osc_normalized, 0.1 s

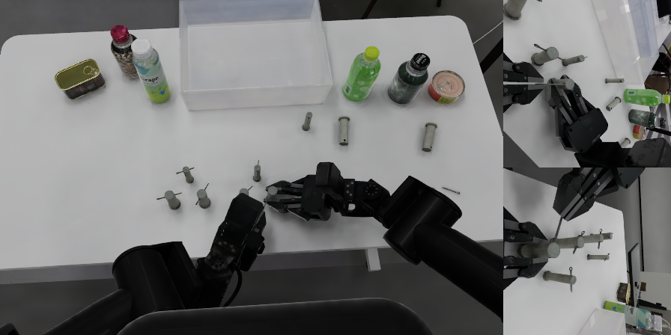R 410 -34 27, 16 89 -42, 98 -17 0, 20. L 353 0 63, 67 -37 -64, -48 -88 0, 3. Camera 143 11 846, 38 0 -93, 1 -100 0

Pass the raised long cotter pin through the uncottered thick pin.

[0.000, 0.000, 0.000, 0.000, 0.000, 0.000, 1.00, 0.013, -0.011, -0.005, -0.007, -0.005, 0.007, 1.00]
